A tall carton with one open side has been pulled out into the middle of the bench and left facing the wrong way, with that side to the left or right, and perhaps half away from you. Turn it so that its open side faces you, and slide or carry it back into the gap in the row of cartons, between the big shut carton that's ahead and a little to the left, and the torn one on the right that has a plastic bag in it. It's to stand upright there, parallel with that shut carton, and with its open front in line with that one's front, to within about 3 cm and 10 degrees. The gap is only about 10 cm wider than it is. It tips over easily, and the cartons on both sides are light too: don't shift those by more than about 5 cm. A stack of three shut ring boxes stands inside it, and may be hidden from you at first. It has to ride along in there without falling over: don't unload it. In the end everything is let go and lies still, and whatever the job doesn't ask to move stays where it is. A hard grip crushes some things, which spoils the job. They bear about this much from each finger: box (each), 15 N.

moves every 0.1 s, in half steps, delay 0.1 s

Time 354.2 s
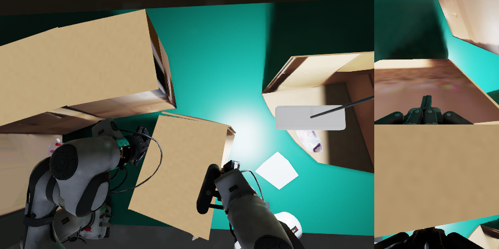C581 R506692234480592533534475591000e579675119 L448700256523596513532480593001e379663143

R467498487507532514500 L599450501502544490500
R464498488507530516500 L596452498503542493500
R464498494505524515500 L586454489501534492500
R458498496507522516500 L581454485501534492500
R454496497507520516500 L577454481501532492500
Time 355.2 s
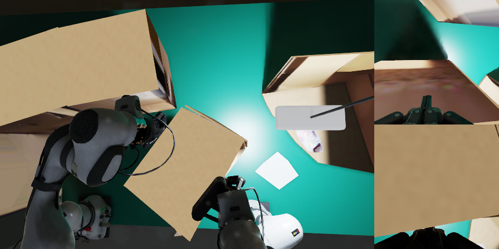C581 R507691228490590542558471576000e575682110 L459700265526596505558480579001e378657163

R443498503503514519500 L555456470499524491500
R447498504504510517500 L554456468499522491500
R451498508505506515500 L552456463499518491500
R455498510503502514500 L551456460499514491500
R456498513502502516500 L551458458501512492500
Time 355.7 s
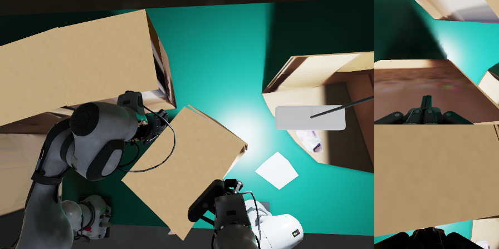C581 R505691226491590544563471572000e573682108 L460700267527596503563480575001e377656166

R456498513502502516500 L549458457500512494500
R456498513502502516500 L549458457500512494500
R456498513502502516500 L549460457500512494500
R456498513502502516500 L549460457499512493500
R456498513502500516500 L549460457499512493500
R456498513502500516500 L549460457499512493500
R456498513502500516500 L549460457499512493500
R456498513502500516500 L549460457499512493500
R451504508502502516500 L546458456499514491500
R447508504502504516500 L541454456499516491500
R432522497504508517500 L530454452499520493500
R422532490506510517500 L520456450499522493500
R422536490507510516500 L518458445499522493500
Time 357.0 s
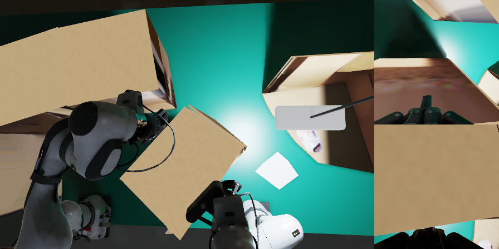C581 R503693225492590543565472571000e573683108 L459699267527596504565479573001e376656166

R427534494509510516500 L517464442497520492500
R440530504507506516500 L524482441496516494500
R452526513506504517500 L531498444493514495500
R458522518506502517500 L536510443493514495500
R460520519508502518500 L537514446496512494500
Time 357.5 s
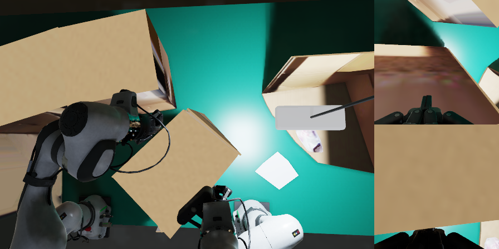C581 R499700221494590544567471568000e572686105 L456698267528596503568478570001e375655165

R470516527508502518500 L548510457496512494500
R478514534508500518500 L559506466499510493500
R485516542508500518500 L569506474499510493500
R495522545506500517500 L574514476496512494500
R507516526505500515500 L548510489494512493500
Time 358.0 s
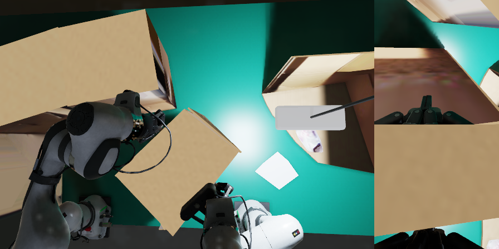C581 R500703223492589545569472567000e573688104 L457703269528596504568477570001e375655165

R520508504504498510500 L520500497493512495500
R533500481505498509500 L492492510491512496500
R546492465506498507500 L468488530494512498500
R554492457505498504500 L456484545496510500500
R553486470499494502500 L453472531499514502500
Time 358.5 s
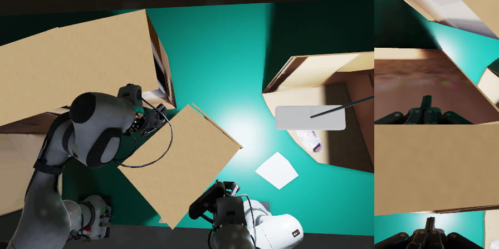C581 R505704222489589545570475567000e575692103 L457706274531595501568477570001e374655170

R546484486493490497500 L457460511500520504500
R552474506477484493500 L452444490503528508500
R559460519465478490500 L442434479504534512500
R565446531456474491500 L433428473507538514500
R565438541449472493500 L428426469507540514500
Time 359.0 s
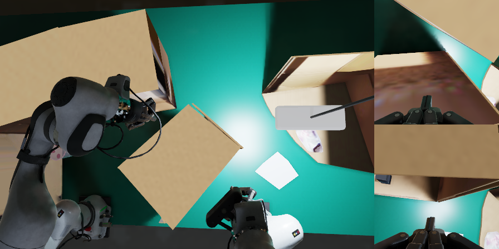C581 R517700218489592537564478574000e578693103 L448701276530595496575479562001e370653175

R562436549451472500500 L432430466510538513500
R558438554452472507500 L436434466510538513500
R542450547463476507500 L451450472510530513500
R542452547470476516500 L450452469512530513500
R543452548476476523500 L448452464514530514500
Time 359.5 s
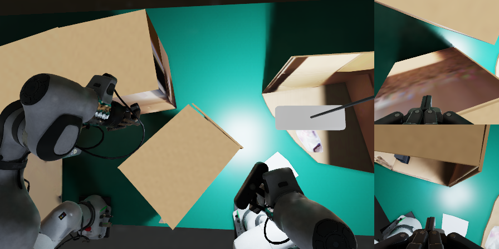C581 R531691224482598510552501585000e578676117 L438691271526596493587479545001e366652173

R533460537483480521500 L454460469514524514500
R531464541490482530500 L450456465517524516500
R525466545497484540500 L447454459520528519500
R517470548505484547500 L443450449522532520500
R508472551513484553500 L441450444524532520500
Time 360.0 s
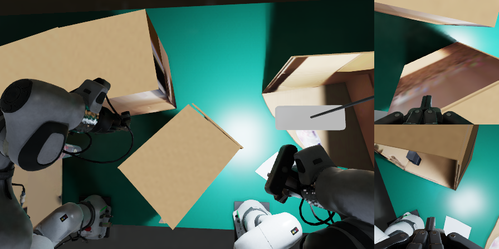C581 R542686231467594500542514590000e583671126 L431685266523597493593480530001e366652169

R494476553522486552500 L442452440526532521500
R482480549531488551500 L443456438526532521500
R472486543536490549500 L446466435526530521500
R466492536541490549500 L447474433525530523500
R459498531546490546500 L450480432527528524500
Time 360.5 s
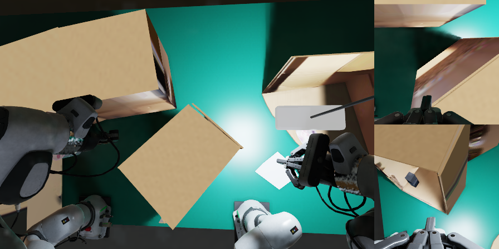C581 R548685242444582510533511594000e589675126 L425676256517599500598483508001e367653158

R454500529549490545500 L450484430527528524500
R448500529550488542500 L454488428528528522500
R444500527551488540500 L456492426528528522500
R441498528552486536500 L458496427528526522500
R439498529553486534500 L460498428528526522500
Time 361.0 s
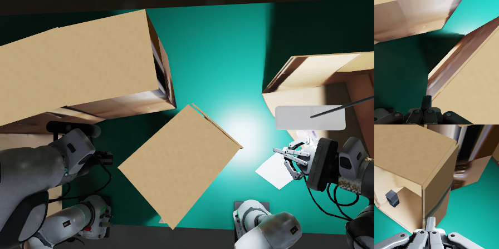C581 R545688250429565528528489595000e596687119 L421673245510599511599491488001e368658144

R437498529555484531500 L464502429528526522500
R437498529555484529500 L467506433530526523500
R438498527555484524500 L471510437530526523500
R439498527556484520500 L473514439532526523500
R439498527555482518500 L476518441532524523500
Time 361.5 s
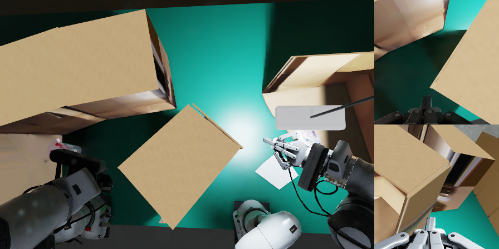C581 R539692258420546540522461589000e603699118 L420673232503598521596503472001e366664130

R441500528557482514500e553566530 L478520442532524522500
R442500531556482510500e553556541 L480524442530526521500
R444502531555482507500 L481528445530526523500
R444502531554482505500 L484532448530526523500
R444502533555480503500 L487538452531526525500
